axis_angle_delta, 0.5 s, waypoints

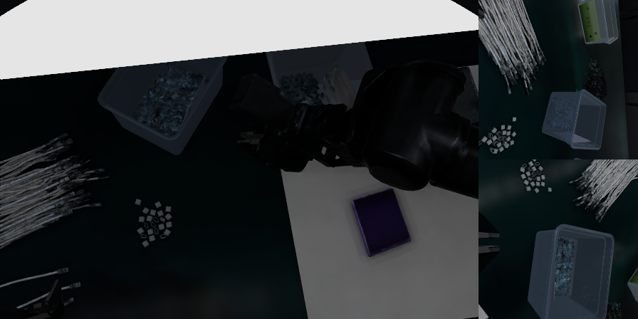R 424 -20 179, 32 52 -80, 88 -47 4, 8. L 262 329 177, 81 -20 -55, -25 -97 -1, 107. Camera 160 27 920, 30 -3 -95, -11 -99 0

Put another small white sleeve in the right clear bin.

right position: 8.3 -9.8 -1.7; rotation: -0.28 0.11 0.95 23.9; gripper: 0.0
